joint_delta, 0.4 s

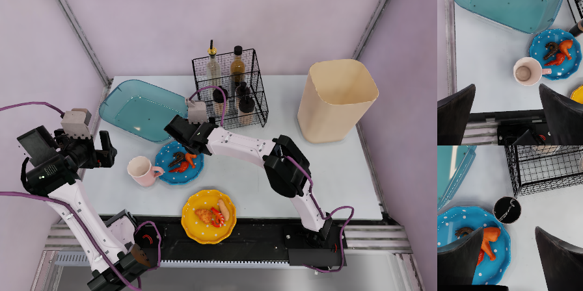R joints 60 121 102 -38 43 44, 335 82 130, 79 1 -61, 3 -100 1, 70. L joints 38 47 72 -70 33 28, 186 354 290, 81 -7 -58, -8 -100 1, 86. Camera -198 -23 943, 52 4 -86, 1 -100 -4

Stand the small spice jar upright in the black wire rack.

R485530499540489484501
